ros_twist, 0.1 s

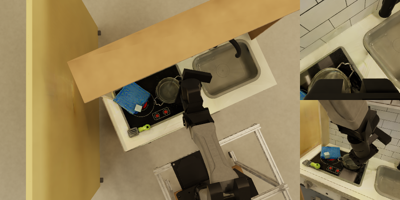R 379 -75 33, 55 -19 -81, -52 -84 -16, 4. Camera 346 70 1032, 5 -2 -100, -40 -92 0

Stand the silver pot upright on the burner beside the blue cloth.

twist: {linear: {x: -0.003, y: 0.007, z: -0.026}, angular: {x: 0.00, y: 0.00, z: 0.00}}
gripper: {position: 0.000}
